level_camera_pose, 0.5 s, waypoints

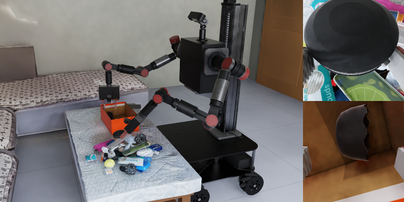R -291 772 1979, 0 100 -1, -100 0 -3, 70. L -141 716 1453, -59 77 24, 35 -2 94, 63. Camera 869, 0 34 94, 100 0 0
R427693745500600499400500497070 L465679613441577524535498594063

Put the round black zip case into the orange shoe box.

R427693745500600500400500496070 L477684668444574537557502582055
